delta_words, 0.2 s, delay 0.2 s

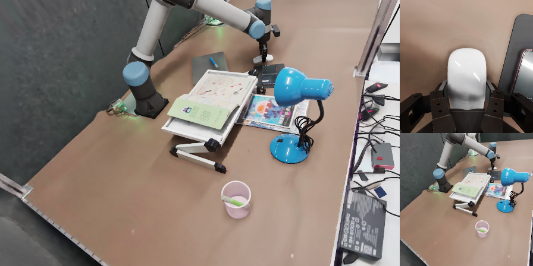R 230 708 1188, 0 100 0, -2 0 -100, 51. Camera 729, -15 72 67, 98 20 0

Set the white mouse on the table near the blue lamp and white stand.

R left 6 up 37 near 19 tipaway 0 close 40
